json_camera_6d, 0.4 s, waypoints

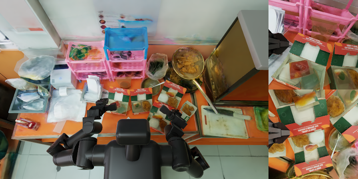R 287 166 1193, 6 -16 99, 58 -80 -17, 0. L -213 79 1211, 19 -35 92, 21 93 32, 0. Camera 1300, 0 -42 -91
{"right": {"position": [0.287, 0.166, 1.193], "rotation": [-0.815, -0.578, -0.042, 0.576, -0.800, -0.167], "gripper": 0.000}, "left": {"position": [-0.213, 0.079, 1.211], "rotation": [0.960, -0.130, -0.247, 0.207, 0.926, 0.316], "gripper": 0.000}}

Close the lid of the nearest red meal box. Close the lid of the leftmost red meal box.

{"right": {"position": [0.249, 0.167, 1.213], "rotation": [-0.881, -0.463, 0.094, 0.440, -0.876, -0.198], "gripper": 0.000}, "left": {"position": [-0.159, 0.062, 1.249], "rotation": [0.987, 0.052, -0.152, 0.006, 0.933, 0.359], "gripper": 0.000}}
